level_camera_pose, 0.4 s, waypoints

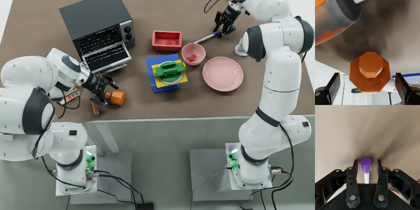R 313 1151 962, -37 91 -19, 45 -1 -89, 42. L -209 1127 570, 68 71 -18, 27 -1 96, 84. Camera 1165, -1 91 42, 100 1 0
R578788491463591481545499411042 L448782392568571482527499596084

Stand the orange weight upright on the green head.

L451785393568571481527500596084
